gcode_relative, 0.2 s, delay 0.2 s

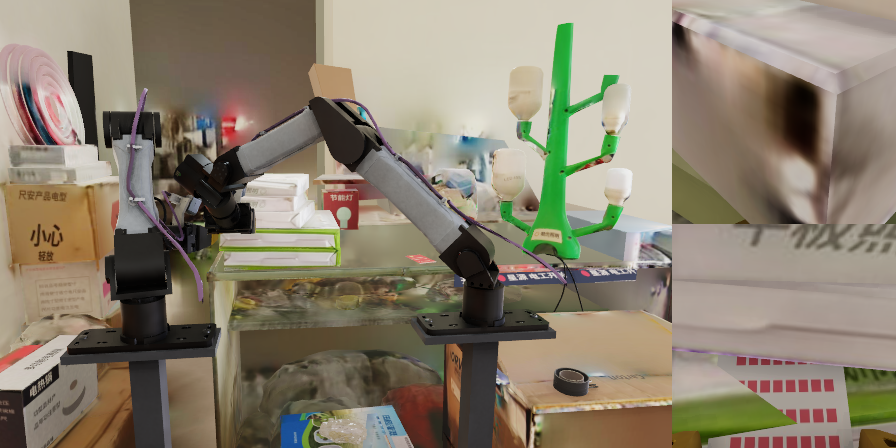R 403 159 105, 86 -10 -51, -12 -99 1, 45. L 476 219 74, 54 -84 -9, -84 -54 5, 0. Camera -711 61 315, 98 -12 -18, -12 -99 0

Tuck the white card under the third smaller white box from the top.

T1 G91 G1 X0.0 Y-0.6 Z0.3 A-0.4 B0.1 C-0.4 S66.3
T2 G91 G1 X0.1 Y0.0 Z-0.4
